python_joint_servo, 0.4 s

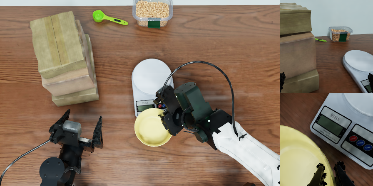R joints 35 82 43 -18 -15 -4, 266 -27 101, 31 50 -81, 68 -71 -18, 8. L joints -4 1 1 -5 10 0, 238 205 186, 97 -22 -9, -22 -98 2, 89. Camera 39 34 921, 35 2 -94, 0 -100 -2
right.servo_j([0.604, 1.438, 0.754, -0.308, -0.257, -0.065])
right.gripper.move(0.008)
left.servo_j([-0.070, 0.017, 0.013, -0.090, 0.168, -0.003])
left.gripper.move(0.089)

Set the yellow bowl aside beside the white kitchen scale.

right.servo_j([0.686, 1.442, 0.517, -0.048, -0.182, 0.039])
right.gripper.move(0.000)
